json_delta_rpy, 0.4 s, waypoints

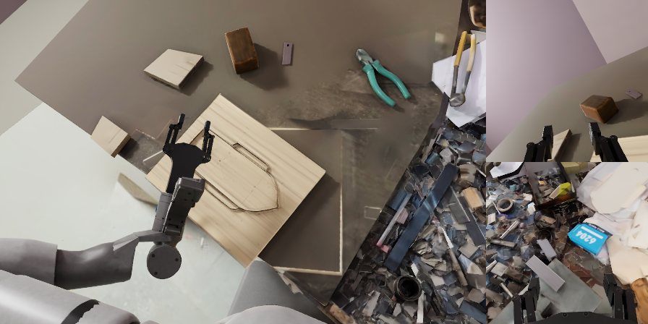R 360 -537 139, 71 40 -58, 48 -88 -2, 72. L 349 320 126, 97 14 19, 21 -86 -46, 43. Camera 137 51 702, 28 24 -93, 38 -92 -13

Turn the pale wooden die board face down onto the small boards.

{"left": {"position": {"x": -98.4, "y": -6.7, "z": -14.5}, "rotation": {"roll": 17.1, "pitch": -9.3, "yaw": -18.6}, "grip": 0.58}}
